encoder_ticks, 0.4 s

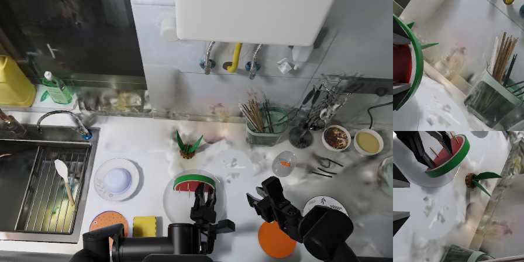R joints 15 -63 -20 -143 -83 64 -13, 369 -231 178, 58 40 -71, 57 -82 0, 32. L joints -34 15 -85 -106 24 53 75, 409 -73 77, 99 -9 -9, -13 -65 -75, 51. Camera 52 -26 1252, 45 0 -89, 5 -100 2
2218,1337,1815,421,1108,2775,1904,32,1660,2219,1079,845,2324,2646,2905,51

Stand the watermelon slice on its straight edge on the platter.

2218,1337,1815,421,1108,2775,1904,32,1694,2212,1096,869,2265,2627,2876,10
